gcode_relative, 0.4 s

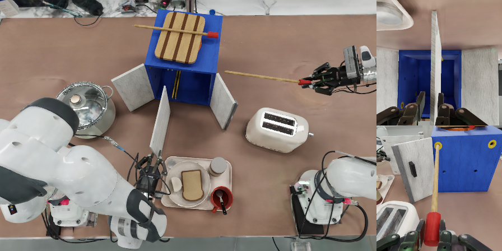R 375 -442 261, 12 81 -57, 99 -15 0, 22. L 129 157 130, 96 -21 -19, 21 98 -2, 20. Camera -89 23 1036, 35 0 -94, -1 -100 0

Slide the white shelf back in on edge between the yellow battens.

T1 G91 G1 X0.0 Y0.0 Z0.0 A0.0 B0.0 C0.0 S0.0
T2 G91 G1 X20.5 Y-4.1 Z16.2 A-0.4 B-4.5 C0.9 S18.6
